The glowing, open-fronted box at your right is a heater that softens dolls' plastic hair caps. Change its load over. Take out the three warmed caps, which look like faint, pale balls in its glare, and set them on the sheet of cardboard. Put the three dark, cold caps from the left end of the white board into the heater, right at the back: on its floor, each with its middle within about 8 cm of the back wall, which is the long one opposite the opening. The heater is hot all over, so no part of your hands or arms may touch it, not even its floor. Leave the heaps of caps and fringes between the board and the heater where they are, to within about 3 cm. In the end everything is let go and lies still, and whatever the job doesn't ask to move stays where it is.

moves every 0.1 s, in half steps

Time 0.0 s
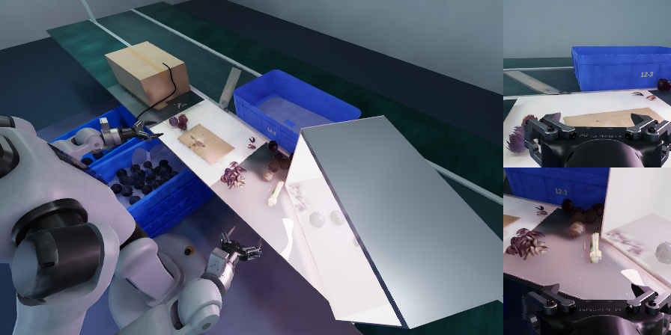C554 R500681311538557573590495457103e399645205 L389680445581524554556499417102e276651331

R524504506500510500489 L493506519495504507478
R546510510503520500489 L486514539491508514478
R574514520506532500491 L476516569490512522484
R591518521506540500500e540560542 L471526582487516528500
R603516529507542499500e572546524 L465528599485516532500
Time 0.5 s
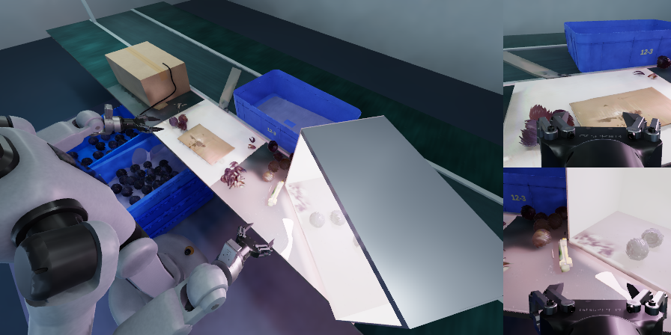C554 R517684313556555561575496434092e404656213 L385685457580543542546499411081e272646353

R604522530506542500500 L461532604484516536500
R607526530507542499500 L460534605485518537500
R606526532504542499500 L457536605485518537500e509384669
R602524530507544499500e579562583 L456536601487516536500e524376653
R600520531504540496500 L455534597490514533500
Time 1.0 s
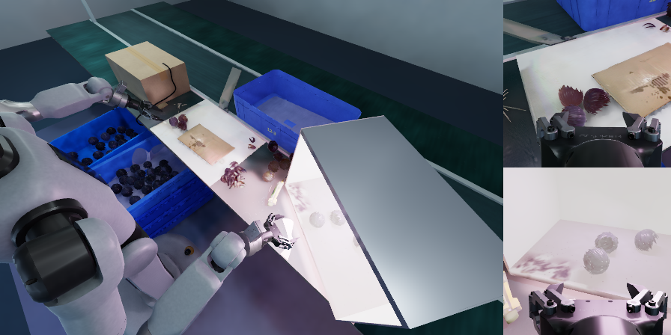C554 R545689318578551536543498410092e425667224 L378692481568571521530500404081e274624392

R579520526504532499500 L462530577491510526500
R564516524506526500500e550530568 L466526565494508524500
R533510513503514500500e537508526 L484512536497504511500
R511504509 L495502515
L497504503
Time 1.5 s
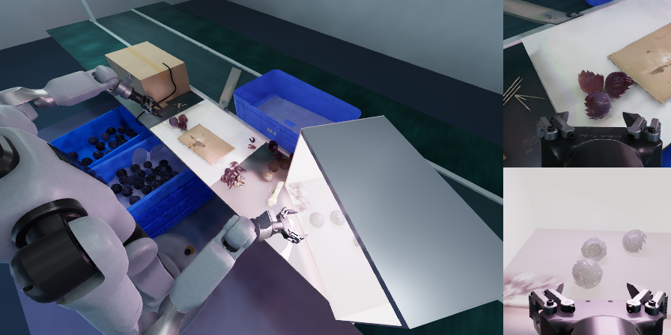C554 R555691322583550526529501404092e433674237 L372696491559579515525500403081e283621404

hold
hold
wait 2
R521516508500498500500 L511518501
R540532518500496500500 L523536501
R561548526499494501500e574482493 L537556502
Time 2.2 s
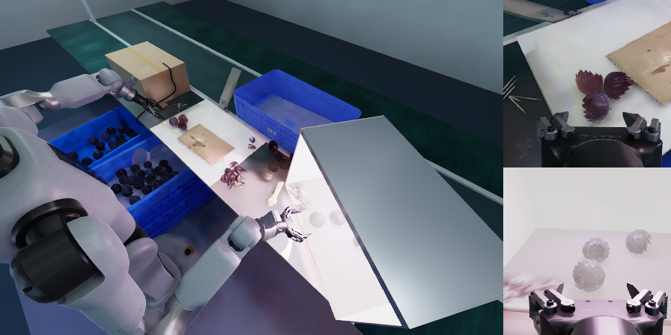C554 R560695325582550528531501405092e438673238 L376701491559579515524500403081e286625404

R572558533499492501500e587478495 L541564507
R575558527497492500500 L541562507
R568558528499494501500 L534558508
R553546520 L524544508
R540534515e543488512 L517536507
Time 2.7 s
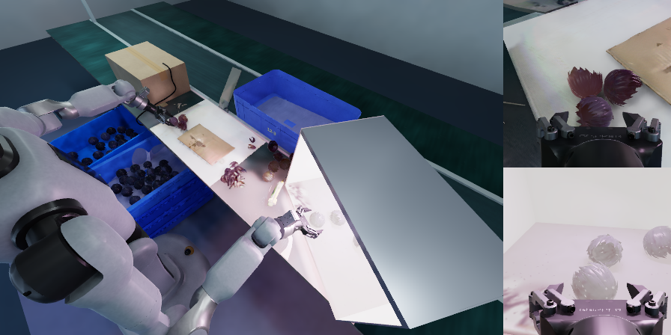C554 R576707332581550531536501407092e453670241 L385715492559579515524500403081e295635406

R521522508500500500460e533486498 L508518506501498501460
R510510502497498500460 L502508506501498501460e502494506
R501506501499498501460 L500502503500500500460e500490506
R500502500500500500460 L499500501500500500460
R499502501500500500460 L497500503500500500460
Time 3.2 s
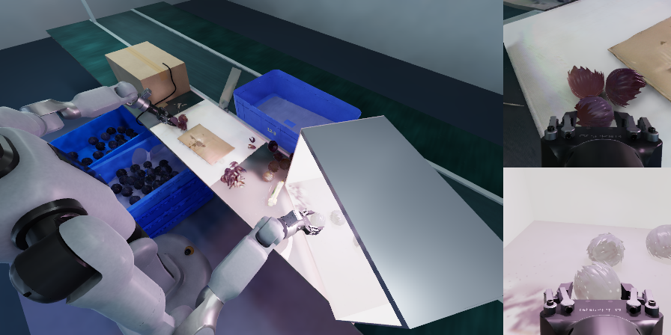C554 R578709332581550531536500407065e457668241 L386716493559579515524500403056e295634407

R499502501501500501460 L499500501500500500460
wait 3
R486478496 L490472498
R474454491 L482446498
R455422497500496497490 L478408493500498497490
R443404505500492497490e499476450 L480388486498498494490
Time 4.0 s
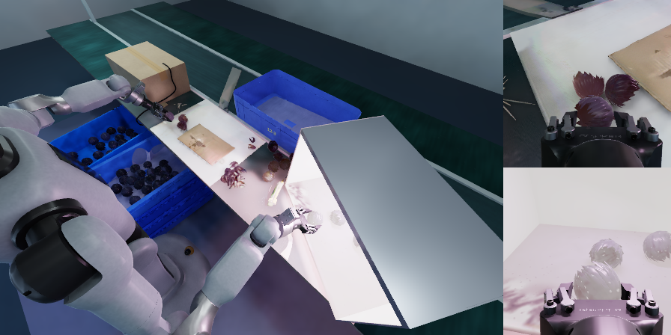C554 R571700332579552532537501407065e455668237 L381704492559579515527498404055e290629406

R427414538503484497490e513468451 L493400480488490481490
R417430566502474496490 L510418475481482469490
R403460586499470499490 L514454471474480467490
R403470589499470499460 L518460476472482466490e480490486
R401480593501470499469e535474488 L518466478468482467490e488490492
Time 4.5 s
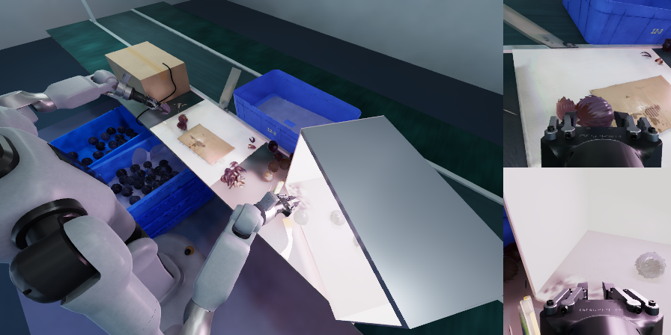C554 R549688349571551549557501418014e457663231 L384686486578562511537469412055e282623402

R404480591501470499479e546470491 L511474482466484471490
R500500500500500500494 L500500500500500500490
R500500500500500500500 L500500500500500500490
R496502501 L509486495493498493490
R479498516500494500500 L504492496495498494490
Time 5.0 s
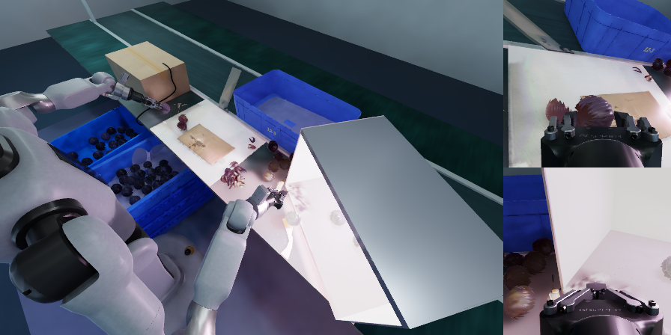C554 R542688355567551554563501422000e462660229 L385684485582557509538459417055e281623401

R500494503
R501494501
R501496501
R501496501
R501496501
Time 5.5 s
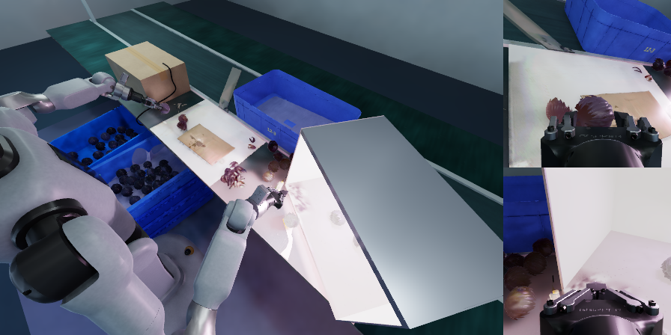C554 R542687356567551554563501422000e462660229 L385684485582557509538459417055e281623401

hold
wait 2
R496506480499510501540
R488512460497520503540
R474526440495530507540e474508491
R470532427497536508540e472508490
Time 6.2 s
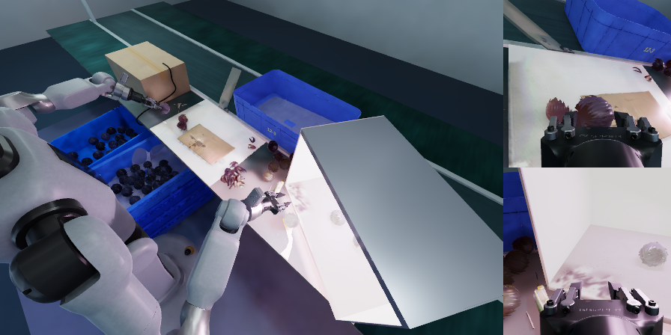C554 R541689346575553541548500412044e457662229 L385684485582557509538458417055e281623401

R466534423497536508540
R463536423497538511540
R470530436498532510526e467518505
R477522451501526507512e483508502
R487514474498512504500
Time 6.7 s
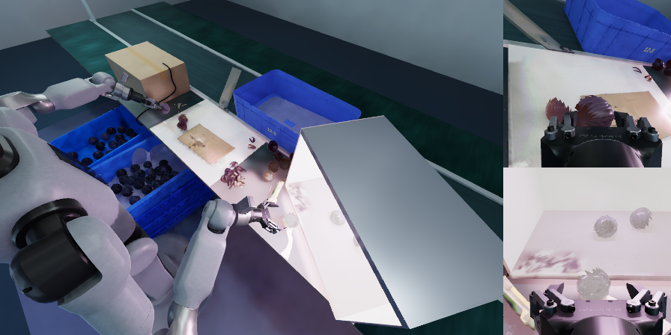C554 R536695330580558518522500402090e450666230 L385684484582557509538458417055e281623401

R490510495
R494506500
R496506498
R496504498
R496504498
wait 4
R514516504
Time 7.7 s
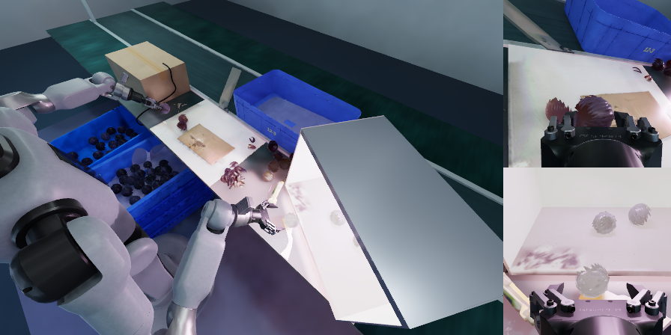C554 R535696329579559518522500402090e449666230 L385684484582557509538458417055e281623401

R528532507
R546548510
R555556510
R555556507
R551552506
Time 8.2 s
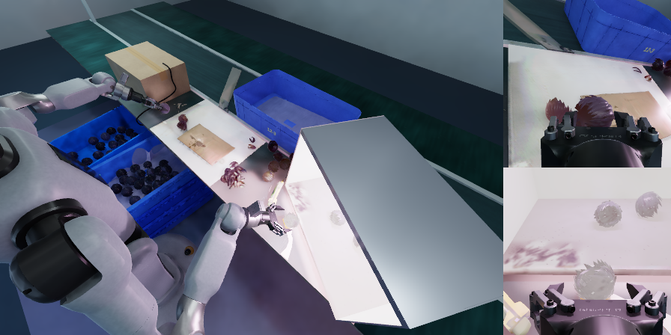C554 R545709332578559518522501402090e452667233 L385684484582557509538458417055e281623401

R542538505
R534528505
R520514504499502499460
R513506502500502500460
R505500503501500499460e510496499
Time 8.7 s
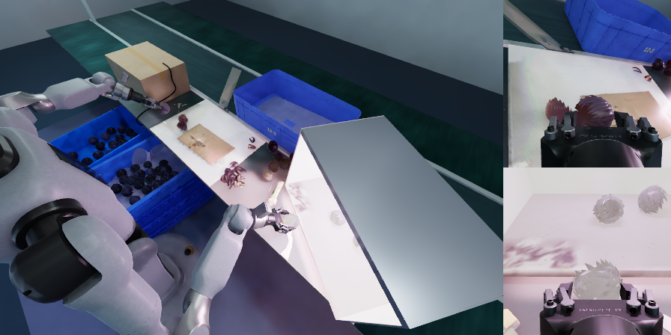C554 R550714333579559517521500402065e455667236 L385684484582557509538458417055e281623401

R504498502501500499460e510494496
R503498500499500499460
R506498500500500500460
R506498500
R504498499
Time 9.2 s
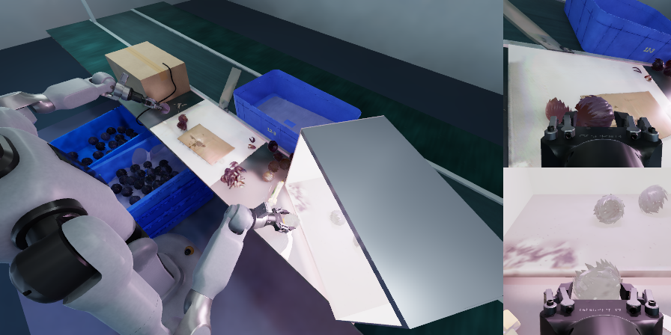C554 R550714333579559517521500402065e456667236 L385684484582557509538458417055e281623401

hold
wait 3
R492474500 L504494496493498495490
R485448498 L507488493487496488490
R472412498 L509482492478492482490
R465396497 L509478492472490477490e498490504
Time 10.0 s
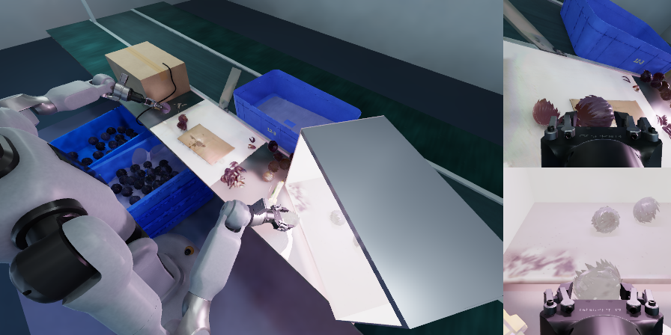C554 R547703332578560516521500402065e456666235 L388680482587548505535444425055e282625400

R448392520503492497490 L509478489469492477490e500484508
R433398539503484497490 L503484489468492483490
R415438567501474499490e521488497 L505484493473494484490
R410470591503468497490e531486502 L505488493480496486490
R406492599500464497490 L501494501491498492490e502480511
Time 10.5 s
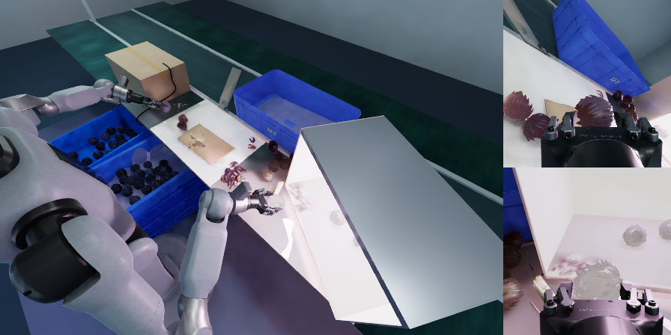C554 R529687346575558531538500408065e460664235 L391676479594534499527424442055e283625402

R408496601500464497490 Le499470514
R409498602501466499490 L494502505
R408498604503466497490e534496532 L497502503
R406498602503464497490e542492535
R411498598500464497490 Le498474510
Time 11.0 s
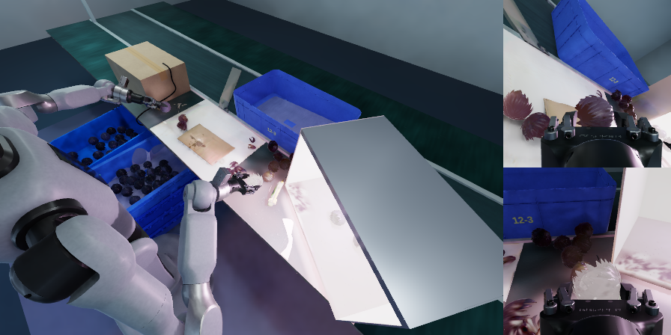C554 R506686371563556553565500424065e466664242 L391676479594534499527423442055e283621403

R412500597501466499490 Le498468513
R409498602503466500490e532500554 L496504501
R409500600501466499490e539494559
R411498601503466497490
R409500600501466499490
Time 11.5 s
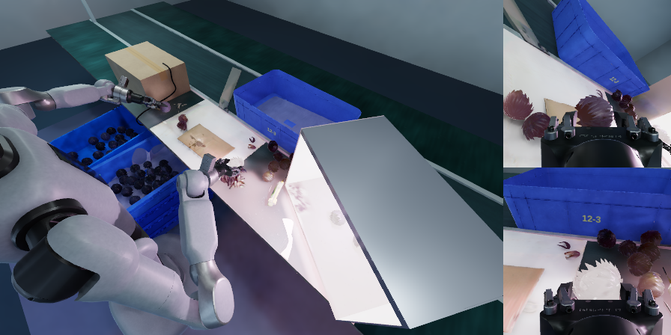C554 R484687395545555571584500446065e473664256 L390676479594534499527423442055e283618405

R409500600501466499490e530492573 Le501474510
R412496600503466497490e535484576 Le501472510
R412498600503464497490
R409500600501466499490
R412500600501466499490
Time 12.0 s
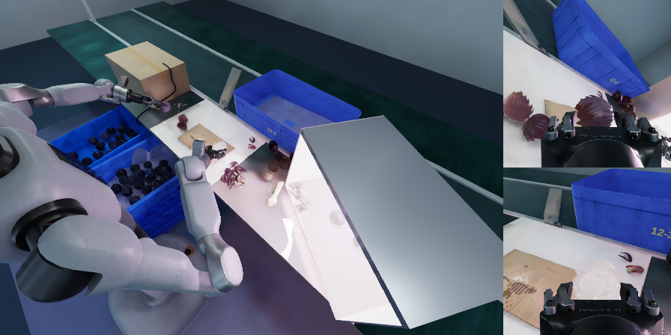C554 R462686420521553582597501475065e478661274 L390676479594534499527424442055e283615406

R409500600503466500490e524470591
R415500597501468499490e526462595
R414500598503466497490 Le501480507
R412500600503466497490 Le501480507
R418514597501468499490
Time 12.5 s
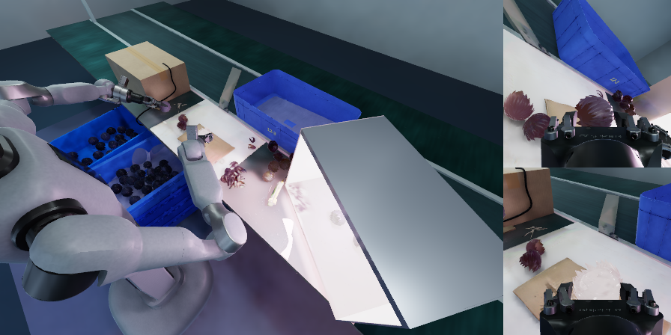C554 R439687444495551586600501505065e481654297 L390676479594535499528424442055e283613407

R416522599501470499490e490458603
R433554587500476497490e479466594
R443578575500480497490
R464590553499488499490
R474584540499492499490
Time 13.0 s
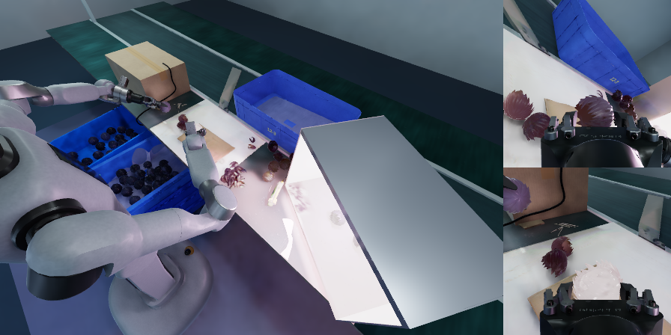C554 R425701463480549585597500523065e475649316 L390676479594534499527424442055e283613407

R486564523
R491554508 Le502486506
R493532501497498500527 Le502484506
R490518498497498500527
R490504501500498500524
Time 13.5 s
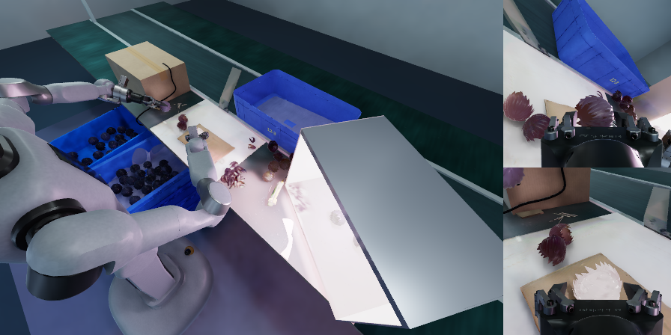C554 R424709465479550584597500524086e471650319 L390675479594534499527424442055e283611407

R492502500500500500509
R492502500
R490500498
R489500499
R489500499
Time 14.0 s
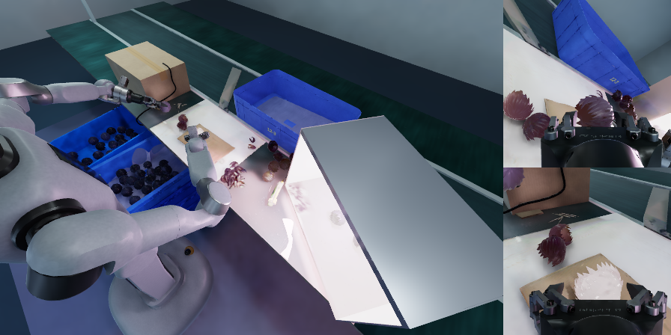C554 R424709465479550584597500524091e470650319 L390676479594534499527424442055e283611408

R492502500
R496502498
hold
hold
R504480483 L522502486496504498490
R509462468 L543504470493508498490
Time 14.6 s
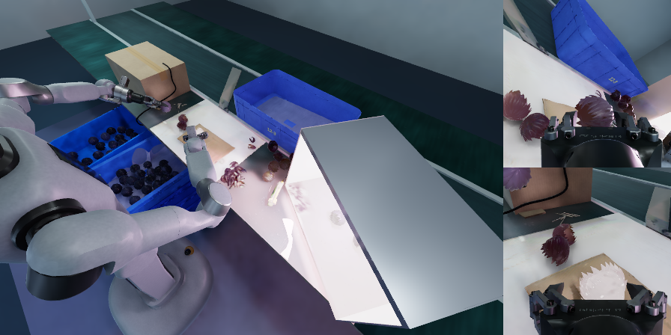C554 R423707463479551583597500524091e472650317 L393676477594534497526422443055e284612408

R521438449504498502500 L571508450490512495490
R532424437 L586508440489516497490
R551418428507498502500 L598510429486518496490
R560414426511496503500 L602508428486520496490
R567420422511496503500 L602510425486520496490
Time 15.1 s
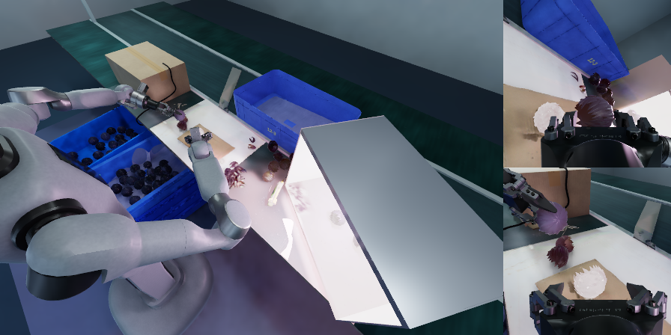C554 R434691445476546585596500527091e487647299 L415678461593529479515415449055e294622412

R568422420513496502500 L605508428486520496490e562516533
R562424426513496502500 L600510429486520499490
R562432429510498502500 L600510429486520499490
R549442443507498502500e522482422 L593512433486518499490
R540452454507498502500e512488436 L590512439487518501490
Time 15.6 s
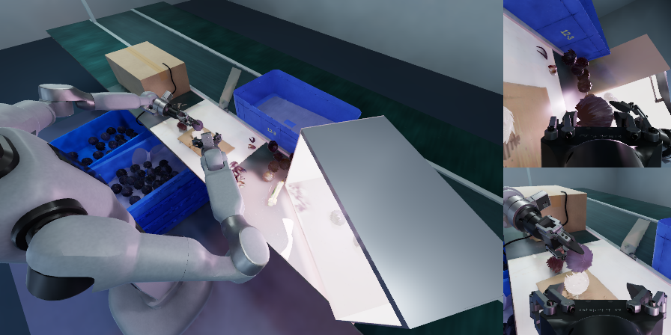C554 R447675429473539588596500529091e497640278 L441679443589523460505409459055e311624420

R520474474 L571512453489514502490e579486532
R512492489 L556510464491512502490
R501496499 L526510485497506503490
L509504498
L498504504
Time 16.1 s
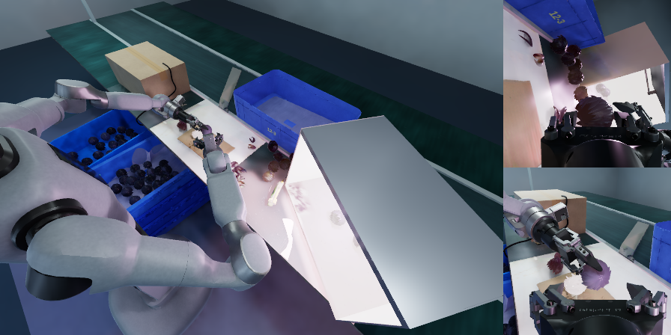C554 R449674426473538588595500530091e498640274 L450680436586521453502407463055e322622424

L499504501
L499504501
L499504501
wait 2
L505494482
L511484461
L518470436
L523464423e476472503
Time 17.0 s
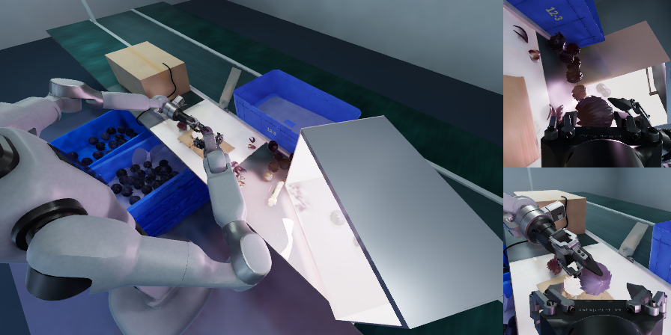C554 R449673426473538589596500530091e498640274 L452677430586522455504407463055e319620424

L520468429e484470506
L515474439
R500500500500500500460 L506484462
R500500500500500500460 L504490480
R500500500500500500460 L503494495
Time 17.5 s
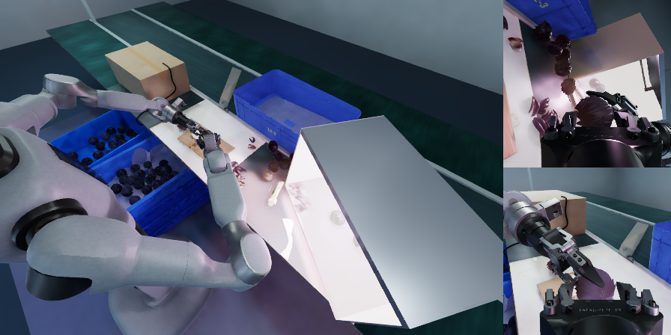C554 R449673426472538588595500530059e498640274 L455674420586522453503407463055e316617424

R500500500500500500460 L503494497e504486504
R501500501500500500460 L502496496e504486504
R500500500500500500460 L502496496
R500500500500500500460 L502496496
L500496497
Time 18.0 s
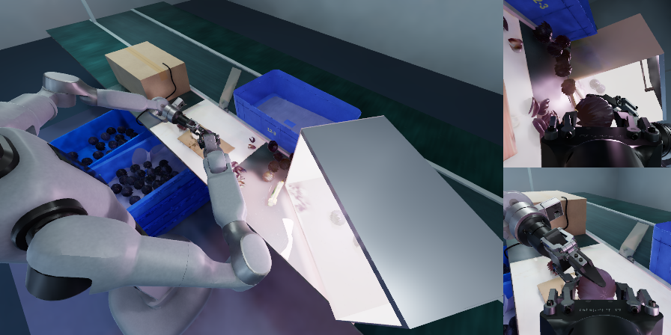C554 R449673426472537589595500530055e498640274 L455674420586522454503407463055e317615425

L500496497
L500498497
L500498497
hold
hold
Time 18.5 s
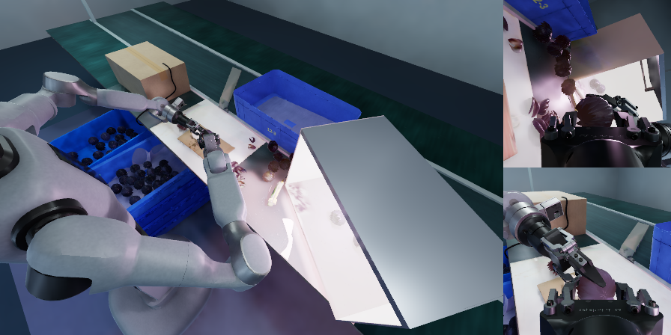C554 R449673426472537588595500530055e498640274 L455674420586522454503407463055e317615425

hold
L499498499500500500526
L499498499500500500526
L496498501500500500523
L492504509501498501507
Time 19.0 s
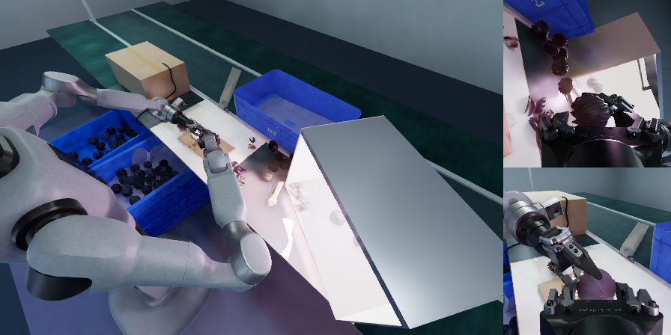C554 R449673426472537588595500530055e498639273 L455672419586521453502407463080e315614425

R508490476 L470498524e490472504
R517480450 L450492534e477464502
R537472419500506500490 L422492554507492502500
R547470402500510500490 L406494563513486502500
R571486399499520499490 L420502558521474503500
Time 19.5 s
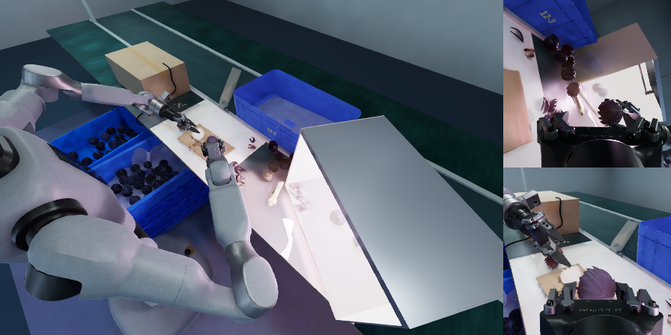C554 R459669410478538590597500523055e499633256 L438670431589524461506410458080e304607422

R588500406497528500490e482476387 L445508544530468503500
R596514409496534501490e474480395 L460512525529468506500
R599518412496536501490 L465512523529466509500
R598520415494536500490 L466514522529466512500
R600520417494536500490 L466512519528466513500
